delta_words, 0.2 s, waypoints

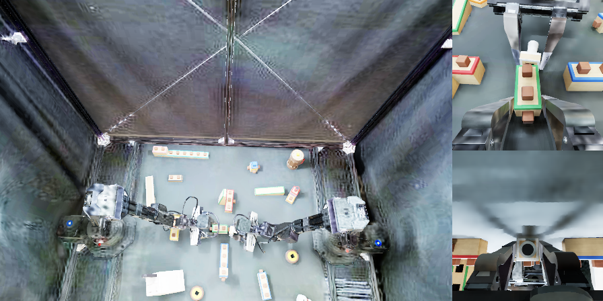R 55 1225 235, -78 60 15, -18 1 -98, 30. L -22 1230 243, 81 59 -2, -3 0 -100, 31. Camera 1246, 2 90 44, 100 -2 0

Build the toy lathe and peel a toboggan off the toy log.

R right 2 down 2 away 14 cw 2 close 30 L left 8 down 13 away 1 tipleft 2 close 31
